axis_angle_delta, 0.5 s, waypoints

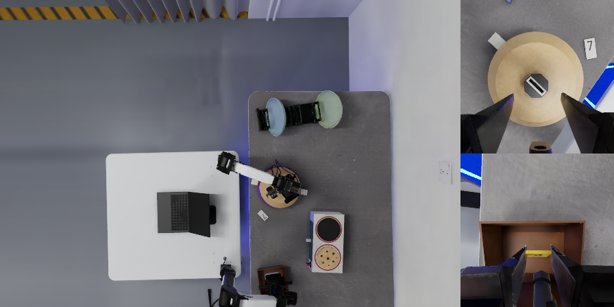R 249 -314 82, -1 21 -98, 99 13 1, 30. L 287 158 167, 13 -21 -97, -84 -54 1, 64. Camera 63 333 2005, -1 0 -100, 100 -2 -1

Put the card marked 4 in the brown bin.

right position: -0.6 -0.5 -0.5; rotation: 0.09 0.80 0.59 1.1; gripper: 6.0
left position: 0.0 0.1 -0.1; rotation: 0.99 0.13 0.08 0.6; gripper: 6.4
